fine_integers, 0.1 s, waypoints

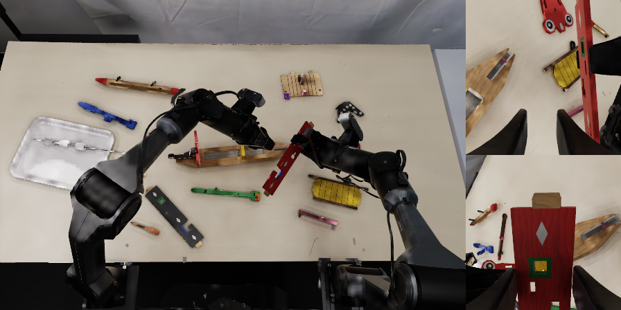R 317 -183 165, 50 58 -64, -27 -60 -75, 43. L 323 -96 162, -8 -70 -71, -61 -52 59, 20. Camera 7 2 933, 34 -2 -94, 0 -100 2
31681,-18333,16501,-22320,6046,-4683,4265,32345,-9575,16199,22234,-8069,2242,2003

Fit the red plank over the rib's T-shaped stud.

33296,-19355,17006,-21690,6412,-5756,0,32347,-9568,16274,22215,-8091,2310,2083
